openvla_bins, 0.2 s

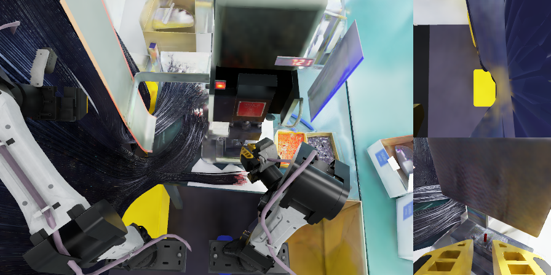R 117 33 835, -52 -67 53, 85 -47 24, 15. L -312 -71 595, 2 -7 100, 100 4 -2, 94. Camera 898, 0 -41 -91

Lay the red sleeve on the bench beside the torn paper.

128 123 132 125 134 135 39 128 128 128 128 128 128 255
